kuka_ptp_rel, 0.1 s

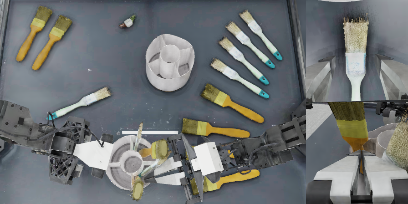R joints 13 23 47 0 -64 -1, -119 2 112, -26 96 -13, 97 26 0, 0. L joints -11 3 47 1 31 3, -54 177 27, -4 -16 -99, -97 24 0, 47. Camera -148 -4 822, 28 0 -96, -1 -100 0

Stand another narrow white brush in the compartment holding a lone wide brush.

L: PTP_REL {A1 -0.07, A2 0.70, A3 -0.11, A4 0.01, A5 -0.59, A6 -0.07}
L: GRIP(47.9)
